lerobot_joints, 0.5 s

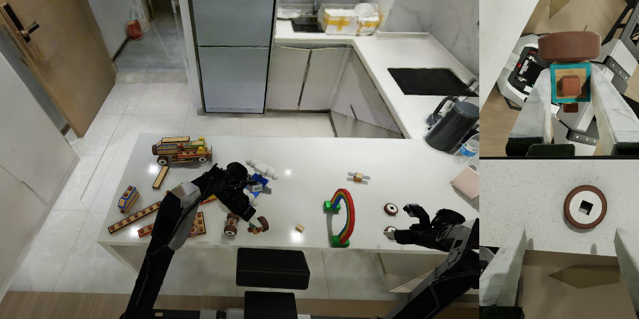R joints -41 113 -54 5 22 -42, 328 -529 74, 51 3 -86, 9 -100 2, 75. L joints -35 130 -112 60 -39 8, 300 11 179, -25 -62 -74, -62 -49 62, 31. Camera -76 50 957, 64 2 -77, 4 -100 1
{"right_j1.pos": -40.9, "right_j2.pos": 113.5, "right_j3.pos": -54.2, "right_j4.pos": 5.1, "right_j5.pos": 21.9, "right_j6.pos": -41.9, "right_grip.pos": 76, "left_j1.pos": -34.5, "left_j2.pos": 129.8, "left_j3.pos": -111.9, "left_j4.pos": 59.5, "left_j5.pos": -38.7, "left_j6.pos": 7.5, "left_grip.pos": 31}

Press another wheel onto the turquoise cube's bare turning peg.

{"right_j1.pos": -41.5, "right_j2.pos": 118.8, "right_j3.pos": -58.0, "right_j4.pos": 2.8, "right_j5.pos": 20.8, "right_j6.pos": -38.2, "right_grip.pos": 77, "left_j1.pos": -34.5, "left_j2.pos": 129.8, "left_j3.pos": -111.9, "left_j4.pos": 59.5, "left_j5.pos": -38.7, "left_j6.pos": 7.5, "left_grip.pos": 0}
